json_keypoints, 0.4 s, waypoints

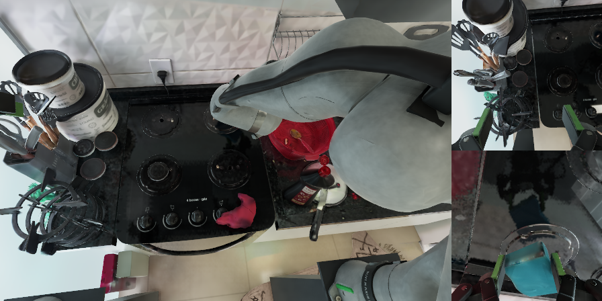R 587 -149 85, 31 15 -94, -44 90 0, 63. L 352 333 469, 49 0 -87, -3 -100 -1, 91. Camera 75 -15 790, 47 -9 -88, -10 -99 5
{"right": {"points": [550.8, -167.0, 198.2, 605.7, -186.2, 85.4, 569.3, -112.0, 85.3]}, "left": {"points": [293.2, 333.0, 573.4, 349.8, 277.3, 467.7, 353.4, 388.0, 469.4]}}

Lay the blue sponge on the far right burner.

{"right": {"points": [563.0, -164.5, 158.1, 609.4, -167.3, 45.3, 591.0, -127.7, 45.2]}, "left": {"points": [293.2, 332.9, 573.5, 349.8, 277.2, 467.8, 353.4, 388.0, 469.4]}}
